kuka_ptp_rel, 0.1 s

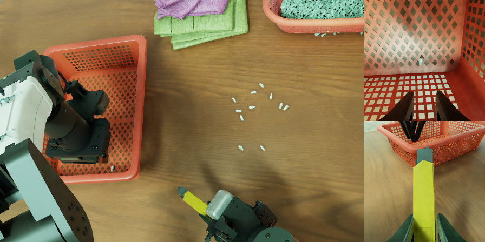R joints 73 116 37 64 10 3, 172 190 79, 46 85 -26, 88 -48 0, 20. L joints 30 101 70 -62 0 28, 258 405 77, -4 -2 -100, 4 -100 2, 19. Camera -1 -2 852, 38 30 -88, 14 -95 -27

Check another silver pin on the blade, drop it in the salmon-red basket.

R: GRIP(0.0)
L: PTP_REL {A1 -3.48, A2 0.06, A3 3.82, A4 -3.72, A5 0.05, A6 -6.91}
L: GRIP(20.0)
